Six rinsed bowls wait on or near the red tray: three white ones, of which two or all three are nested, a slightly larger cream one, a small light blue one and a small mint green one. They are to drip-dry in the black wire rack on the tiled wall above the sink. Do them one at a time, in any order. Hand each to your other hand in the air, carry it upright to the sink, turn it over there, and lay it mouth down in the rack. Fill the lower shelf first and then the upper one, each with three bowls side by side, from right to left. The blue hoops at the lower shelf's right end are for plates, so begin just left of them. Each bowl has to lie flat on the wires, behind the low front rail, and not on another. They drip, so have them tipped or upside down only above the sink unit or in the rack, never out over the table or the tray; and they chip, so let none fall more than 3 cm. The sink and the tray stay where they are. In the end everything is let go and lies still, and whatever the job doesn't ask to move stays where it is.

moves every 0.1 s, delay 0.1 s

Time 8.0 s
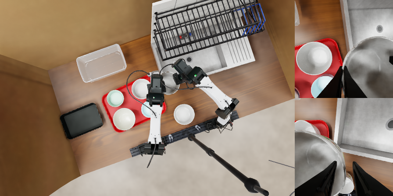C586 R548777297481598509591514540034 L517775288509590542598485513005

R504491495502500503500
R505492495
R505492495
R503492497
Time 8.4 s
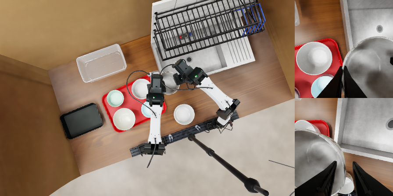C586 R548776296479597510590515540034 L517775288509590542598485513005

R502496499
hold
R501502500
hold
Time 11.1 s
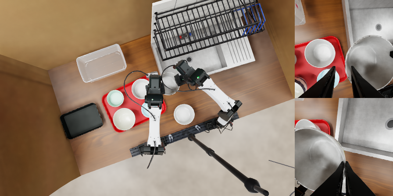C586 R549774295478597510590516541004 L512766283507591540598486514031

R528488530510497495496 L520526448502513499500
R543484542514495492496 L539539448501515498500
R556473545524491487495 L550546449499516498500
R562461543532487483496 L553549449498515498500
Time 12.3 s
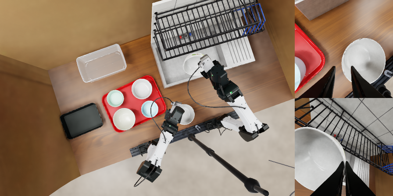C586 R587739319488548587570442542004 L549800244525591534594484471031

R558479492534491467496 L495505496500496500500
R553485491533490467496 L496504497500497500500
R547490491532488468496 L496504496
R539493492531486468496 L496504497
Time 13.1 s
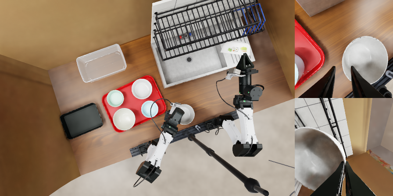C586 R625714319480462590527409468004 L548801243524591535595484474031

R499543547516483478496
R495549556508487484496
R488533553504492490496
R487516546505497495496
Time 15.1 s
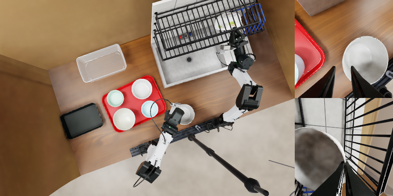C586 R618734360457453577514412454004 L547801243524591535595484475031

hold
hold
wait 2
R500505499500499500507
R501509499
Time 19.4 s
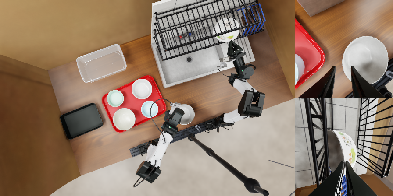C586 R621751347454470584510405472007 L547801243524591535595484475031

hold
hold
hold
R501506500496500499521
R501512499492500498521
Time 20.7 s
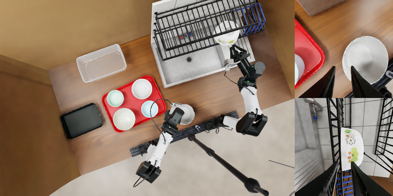C586 R625753341456516589500402517027 L547801243524591535595484475031

R498490501498496495500
R498498500500496498500
R498504499499497500500
R498505499499497501500
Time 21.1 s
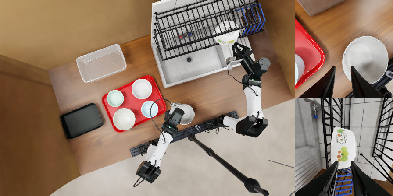C586 R625749341456518588495402518027 L547801243524591535595484475031

R498505499499497501500
R498505499499497501500
R498505499499497501500
R498505500499497501500
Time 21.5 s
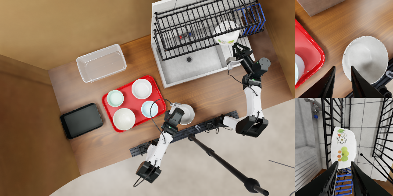C586 R625749341455518588495402518027 L547801243524591535595484475031

R498505500
R499505501
R500505502
R500505502
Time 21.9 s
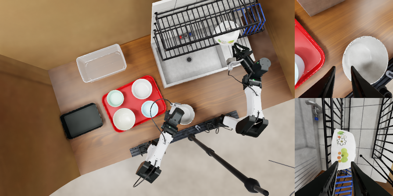C586 R625749341453518587496402518027 L547801243524591535595484475031

R501505502
R501503501
R501502501
hold
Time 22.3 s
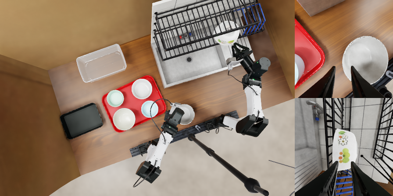C586 R625750341453519586496402519027 L547801243524591535595484475031

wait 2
R496501506 L503509502
R492502512 L505518504
R490502520 L506527503
R487499524 L504534501497499502500
R489497527 L501532500497499502500
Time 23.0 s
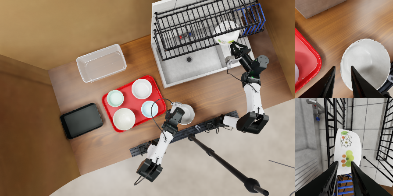C586 R623753346452519586495402519027 L550806245526589537595483473031

R490497527 L499528500497499503500
R492497525 L498519500497498503500
R492497522 L497512500498498502500
R494497514 L497507500
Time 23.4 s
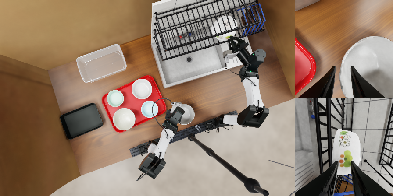C586 R621753354452520586494402519027 L551812245526590536595483473031

R495495508 L497505500
R496494504 L497505500
R496494503 L497504500
R496495503 L498504500
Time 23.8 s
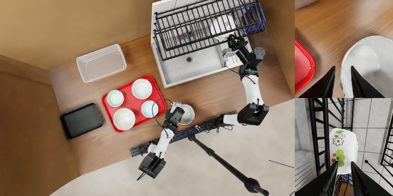C586 R620754355453520586494402519027 L551813245525590536595484474031

R496495503 L498503500
R497495502 L499502500
R498497502
hold
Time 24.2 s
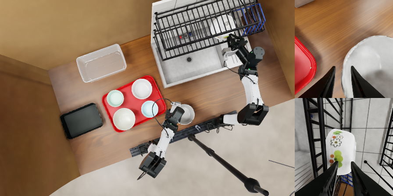C586 R619753355453519586495402519027 L550813245524590535596484475031

hold
hold
hold
R503499491500500500506 L500500500500501500468
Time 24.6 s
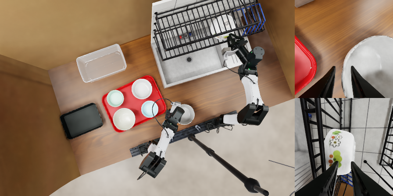C586 R619752356454519587496402519027 L550813245524590535596484475031

R506498481500500500506 L500500500500501500468
R509496459498501500500 L500500500500501500490
R511494437497502501500 L500500500500500500495
R499498424489508505500 L500500500500500500495
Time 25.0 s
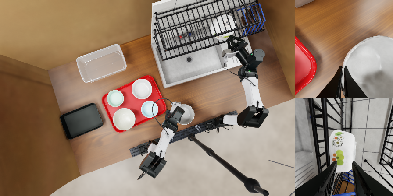C586 R621752347456521587497402522032 L550813245524590535596484475006

R482507422481514509500 L500500500500500500495
R466515435474520513500 L500492500
R462518450471525514500 L500484500
R464521467468530515500 L499464502
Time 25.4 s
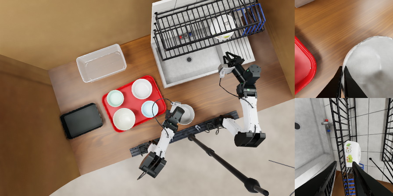C586 R607753323461540583509412547032 L550813244523591534596485475006

R468516477468535514500 L500445507
R468502484472537514500 L497429524506498496495
R467502486472539515500 L494422537509496495495
R465504486472539516500 L480435549508492495495
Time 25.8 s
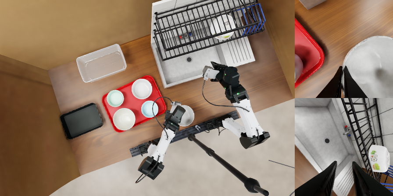C586 R590759312476569568531439573032 L546799246519593531597487479006

R462504485472539517500 L470449555507489496495
R458503485473538518500 L464462559504488497495
R454503484472537519500 L463467557502488497495
R450505482471536519500 L464466558503488497495
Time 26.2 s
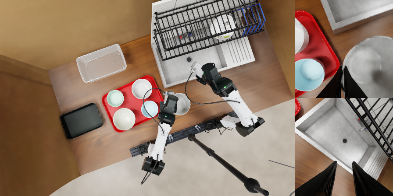C586 R575762306488588547560469573032 L533787265513592536599488495006

R447507480470535520500 L465465558504488497495
R446507478471532520500 L469467552504490497495
R448507476471529519500 L472471546503491497495
R460505479476523516500 L480475533503493497495
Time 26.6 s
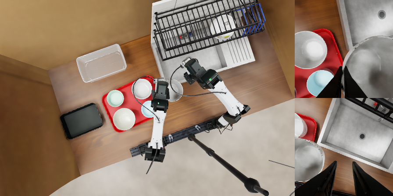C586 R559764301486596524584498555032 L521781282507592538599488510006

R470504483481517513500 L487479525504495497495
R484502487487510508500 L495483514504498497495
R492501490492505505500 L498485509503499497495
R497501492494502503500 L500487506503500497495
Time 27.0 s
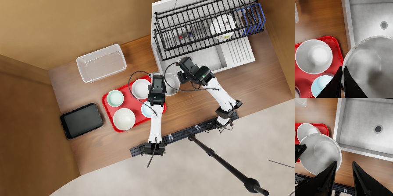C586 R552764298480597515590512541032 L518779287506592539598488513006

R498501493496500501500 L500487505503500497495
R499501494496500501500 L500487505503500497495
R500502494496499500500 L500487505503500497495
R499502496497499500500 L501489504503500497495
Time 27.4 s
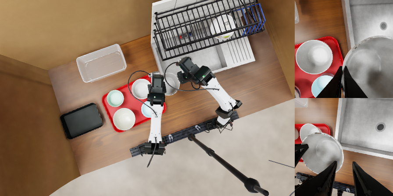C586 R551764297480597512591514540032 L517777288507591540598487513006

R499501498 L501494502
L501497500
L501497500
L500497500
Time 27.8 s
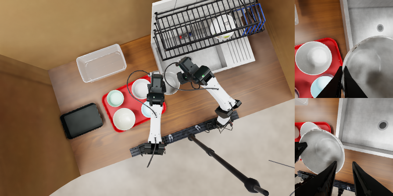C586 R551765296479597511590515540032 L518776288509591541598485513006

L500497500
L500497500
L500497500
L500498500
L500498500
L500498500
L500498500
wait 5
R499507498501500501500
R497513497502500503500
R499521494
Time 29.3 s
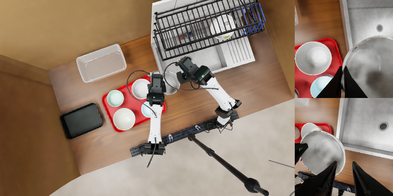C586 R549768298478597512590516540032 L518776288509591541598484513006

R501517491
R501509492
R501506494
R503501495
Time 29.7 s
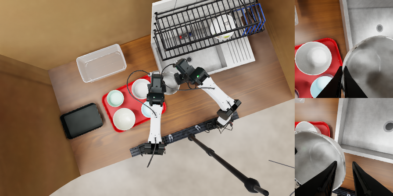C586 R548775297478597511590515541032 L518776288509591541598484513006

R504497495
R504493495501501503500
R504492495502501503500
R504492494501501503500
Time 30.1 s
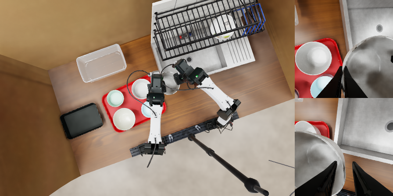C586 R548777297478597511590515541032 L518776288509591541598484513006

R505492494
R503493496
R502496498
hold
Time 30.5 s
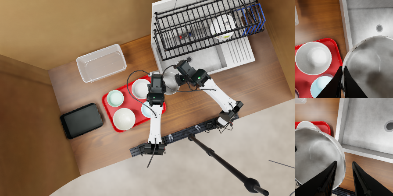C586 R549774296476596513589517541032 L518776288509591541598484513006

R500502500
hold
hold
hold
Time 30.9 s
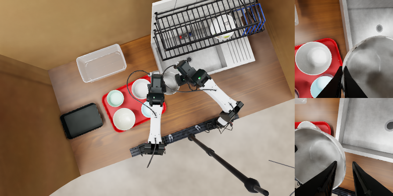C586 R549774296476596512590517541032 L518776288509591541598484513006

R500501500500500499467
R500501500500500499467
R500501501500500499489
R500500501500500500494
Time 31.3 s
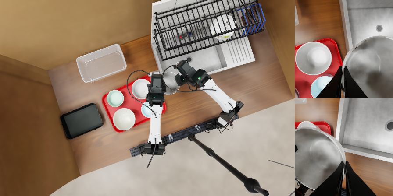C586 R549774296476596512590517541006 L518776288509591541598484513006

R500501500500500500494
R500500501500500500494
R501501501
R500501501
R500501500
R500501500
R500501500 L500500500499500500527
R500501500 L500500500499500500527
R500500500 L500501499499500500518
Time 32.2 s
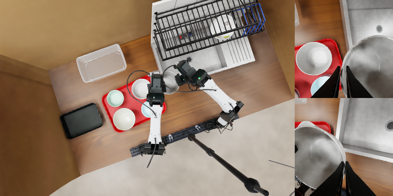C586 R549774296476596512590517541005 L518774289509590543598484513031

L500506497
L500507497
L500506497
L500496496
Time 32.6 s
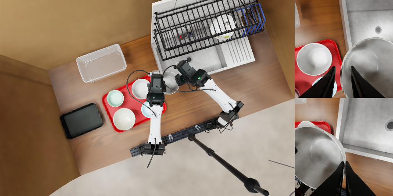C586 R549774296476596512590517541005 L518774289509590543598484513031

L499486494
L488469491
L477457488
R506497508503500499495 L458472476504498500500
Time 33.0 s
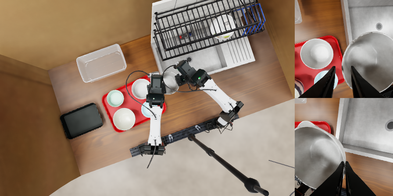C586 R549774296476596512590517541005 L514768283508592537598485515031

R512494515505499498495 L446488468505497500500
R525486529511496495495 L444512455502495500500
R538477544517494492495 L448529453500495499500
R543462546527490488495 L452537451499495499500
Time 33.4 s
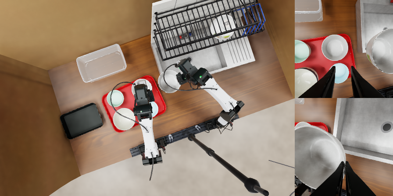C586 R554774302479596516590512542005 L494767269503590543596485525031

R542450542535487485495 L453538451500494499500
R536441528540484483495 L453536451501494499500
R534438514542484480495 L454535451500495499500
R534445504541485477495 L454536451500495498500
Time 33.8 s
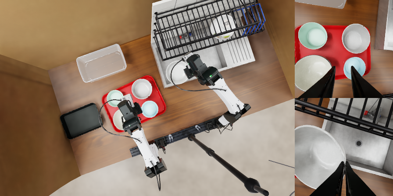C586 R564759313485586549584485552005 L476778251497591542590485540031

R530453500540486474495 L454537452501496499500
R531458498539487473495 L454537452502497499500
R533459497539489472495 L455536453502497499500
R534460494539490471495 L460533459502499499500
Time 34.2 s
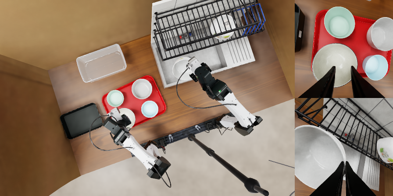C586 R570745314486559580571449549005 L457788232491590542584485553031

R534462492538491470495 L465535464501500498500
R533468490537491469495 L477530475501502497500
R532473489536492468495 L485524484502502497500
R530479489535492467495 L494516495502503498500
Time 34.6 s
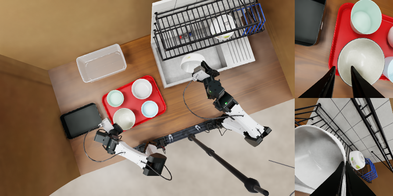C586 R577731311483519597556421525005 L446795221488590541581485557031

R529482490534492467495 L500512500502503497500
R523487496534491468495 L503511502502503497500
R515489501534488468495 L503511502502503496500
R504498517534486468495 L503511502501502496500
